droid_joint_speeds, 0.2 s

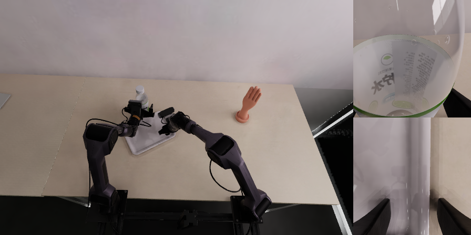R joints 46 140 -106 -2 46 12, 386 65 18, 26 17 -95, 54 -84 0, 52. L joints -12 117 -49 -1 -45 2, 498 226 82, 93 -15 -32, -16 -99 0, 91. Camera -113 28 951, 53 1 -85, 6 -100 3

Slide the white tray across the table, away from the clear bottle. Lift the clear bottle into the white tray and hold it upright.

[0.00, 0.01, -0.02, -0.01, 0.02, -0.03, 0.54, -0.03, 0.00, -0.02, -0.12, 0.02, 0.07, 0.14]
